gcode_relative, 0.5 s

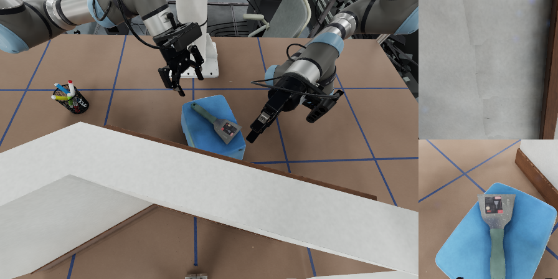R 410 0 252, 37 39 -85, 74 -68 1, 88. L 635 134 342, 69 -69 -21, 15 -15 98, 87. Camera 803 9 703, -41 7 -91, 6 100 5

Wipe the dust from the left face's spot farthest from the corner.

M2
